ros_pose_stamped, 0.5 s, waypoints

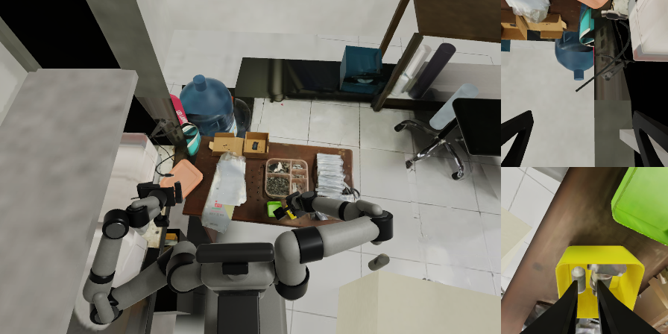R 301 -236 37, 3 -3 -100, 89 45 1, 17. L 277 252 379, 79 1 -62, -1 100 0, 89. Camera -145 -37 1281, 47 0 -88, -1 -100 0
right_pose: {position: {x: 0.3014, y: -0.2364, z: 0.0366}, orientation: {x: 0.524, y: 0.852, z: -0.004, w: 0.019}}
right_gripper: {position: 0.0167}
left_pose: {position: {x: 0.2769, y: 0.2521, z: 0.3785}, orientation: {x: -0.005, y: 0.899, z: 0.001, w: 0.438}}
left_gripper: {position: 0.0894}

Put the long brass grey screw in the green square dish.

right_pose: {position: {x: 0.3011, y: -0.2387, z: 0.0586}, orientation: {x: 0.524, y: 0.852, z: -0.007, w: 0.017}}
right_gripper: {position: 0.0117}
